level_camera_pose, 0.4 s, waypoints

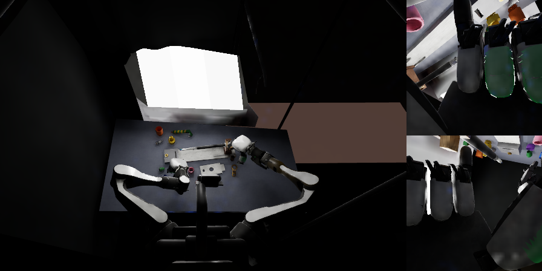R 195 1174 630, -56 82 -11, 47 21 -86, 90, tips 25 133 71, 28 16 79, 19 75 5, 35 73 -7, 50 72 -24. L -136 1226 507, 24 97 8, -27 -1 96, 65, tips 36 -124 67, 38 -34 72, 19 -76 8, 34 -74 -5, 46 -74 -24. Camera 1294, 1 84 54, 100 -1 0
R549794407444582489547521414090t500500500i500500500m500500500r500500500l500500500 L466806377524597508473499596065t500500500i500500500m500500500r500500500l500500500

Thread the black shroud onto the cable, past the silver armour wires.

R549794407444582489547521414095t500499500i500501500 L466814377525596508473500596071
